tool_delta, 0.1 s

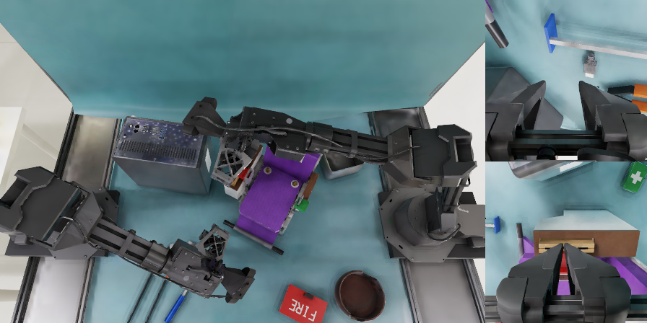R -24 631 287, -17 98 10, 47 -1 88, 0. L -110 800 130, -18 85 50, -56 32 -76, 35. Camera 860, 0 91 42, 100 0 0

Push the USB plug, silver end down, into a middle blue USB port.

R503501487502504500500 L489514509464505501501
